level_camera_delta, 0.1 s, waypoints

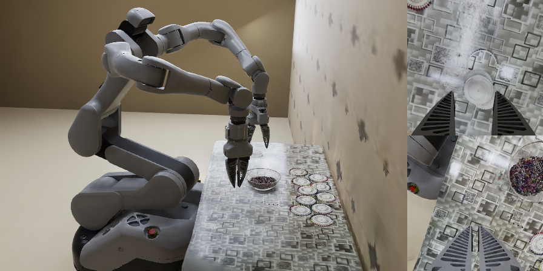R 120 736 1503, 0 100 0, 97 0 25, 13. L 256 792 2024, 0 100 2, -99 0 -13, 86. Base. Camera 834, 0 34 94, 100 0 0

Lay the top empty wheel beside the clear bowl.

R500501499500500500499 L489498497498500501501 B499500500
